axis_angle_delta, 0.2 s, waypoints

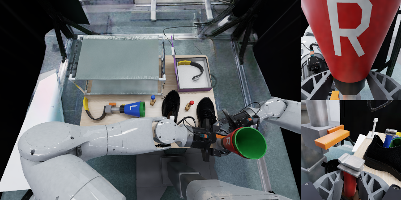R 229 -102 119, -35 88 -33, 93 38 2, 21. L 175 -88 253, -15 -97 -20, -99 15 0, 45. Camera 165 202 792, 32 0 -95, -1 -100 0

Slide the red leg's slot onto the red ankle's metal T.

right position: 0.0 0.0 0.0; gripper: 1.8
left position: 0.3 -0.2 -0.6; rotation: -0.06 -0.07 1.00 0.4; gripper: 0.0
